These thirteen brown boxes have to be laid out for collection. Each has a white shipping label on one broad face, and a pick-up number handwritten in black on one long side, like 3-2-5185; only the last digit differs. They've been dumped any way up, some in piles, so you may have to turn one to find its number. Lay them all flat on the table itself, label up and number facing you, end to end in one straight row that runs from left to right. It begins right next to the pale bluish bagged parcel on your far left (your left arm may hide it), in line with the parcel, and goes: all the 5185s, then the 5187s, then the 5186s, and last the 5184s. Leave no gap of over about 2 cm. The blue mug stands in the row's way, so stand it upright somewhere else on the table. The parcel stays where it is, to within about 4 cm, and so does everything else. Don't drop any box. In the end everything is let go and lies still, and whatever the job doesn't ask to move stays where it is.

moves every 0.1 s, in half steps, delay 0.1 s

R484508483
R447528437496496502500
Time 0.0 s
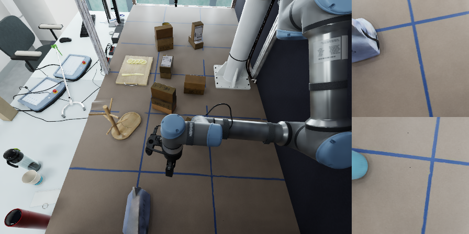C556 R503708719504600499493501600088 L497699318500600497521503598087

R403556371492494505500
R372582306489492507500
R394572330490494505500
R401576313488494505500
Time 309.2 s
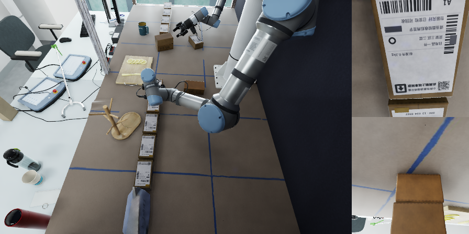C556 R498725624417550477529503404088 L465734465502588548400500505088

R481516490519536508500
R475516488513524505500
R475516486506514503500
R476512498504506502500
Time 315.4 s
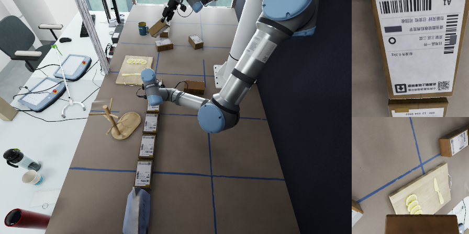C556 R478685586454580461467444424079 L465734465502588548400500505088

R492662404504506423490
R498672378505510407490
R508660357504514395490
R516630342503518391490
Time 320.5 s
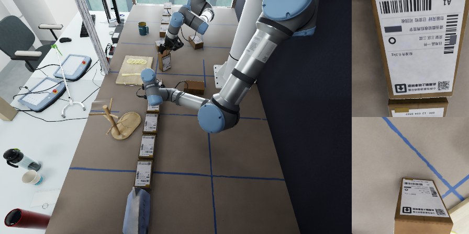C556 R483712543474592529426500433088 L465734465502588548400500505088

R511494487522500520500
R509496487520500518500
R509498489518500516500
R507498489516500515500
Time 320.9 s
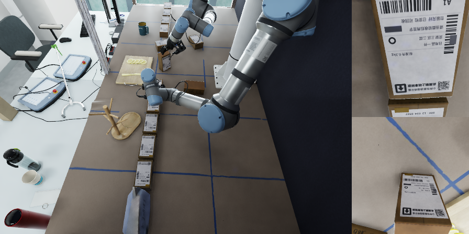C556 R484712542465585539426500433088 L465734465502588548400500505088

R507498489515500513500
R507498491513500511500
R505498491511500509500
R505498493509500509500
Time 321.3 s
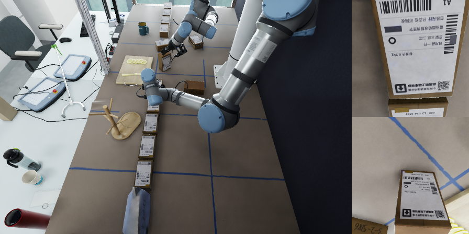C556 R485712541461581544426500433088 L465734465502588548400500505088

R505500493509500509500
R505500493509500509500
R505500493511500509500
R505498491511500509500
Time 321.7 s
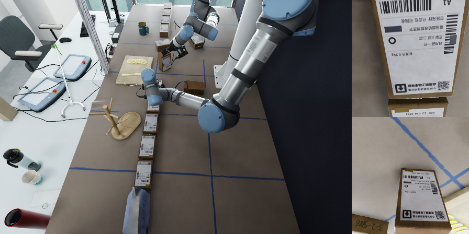C556 R486713541459578547425500433088 L465734465502588548400500505088

R503498492511500509500
R503498492511498509500
R503498492511498509500
R505498493509498509500
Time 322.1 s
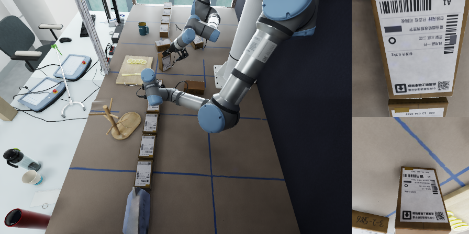C556 R486713540455574550426501433088 L465734465502588548400500505088

R503498494507500507500
R504498496505500506500
R502498496
R502498498
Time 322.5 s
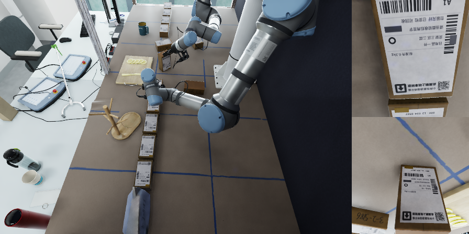C556 R486713539453571552426500433088 L465734465502588548400500505087

hold
hold
hold
hold
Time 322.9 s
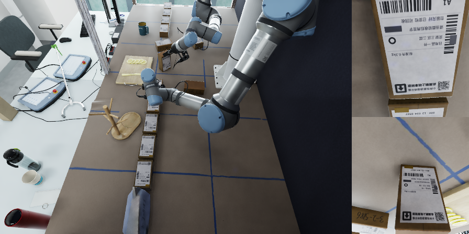C556 R487713539453571553426500433088 L465734465502588548400500505087

hold
R496504498503510494500
R494508497509520489500
R492514497513530485500
R488514499514536482500
R488516497516540480500
R488516497516542480500
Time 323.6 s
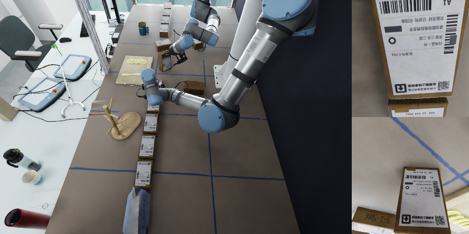C556 R486715538464570561418509443088 L465734465502588548400500505087

R484520506513532485500
R483524514509522489500
R482524518506512495500
R492520523504506498500
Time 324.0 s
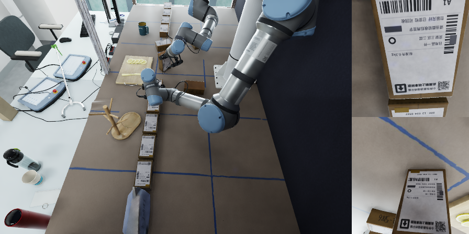C556 R484717539477569569413517454088 L465734465502588548400500505087

R502514524
R502512522496496504500
R502512522493490509500
R496516519487482515500
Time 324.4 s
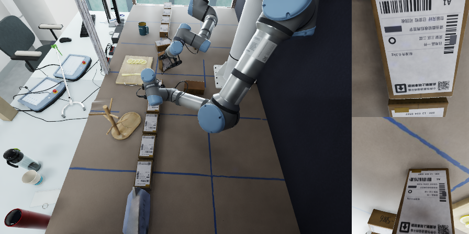C556 R484719541477569569413516454088 L465734465502588548400500505087

R492520517484476520500
R488524517486476520500
R484524520488478517500
R482526520489482513500
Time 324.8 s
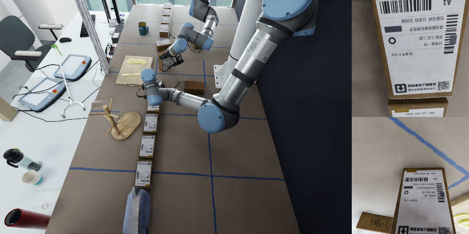C556 R483721543465570562416506445088 L465734465502588548400500505087

R482526520491486511500
R485522516495490509500
R487518515497494506500
R489516513
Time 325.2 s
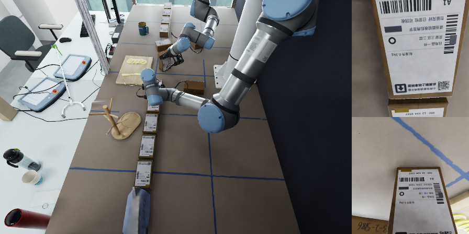C556 R481723545459571557419501441088 L465734465502588548400500505087

R493512511
R495510509
R497506506500500500460
R499502506500500500460
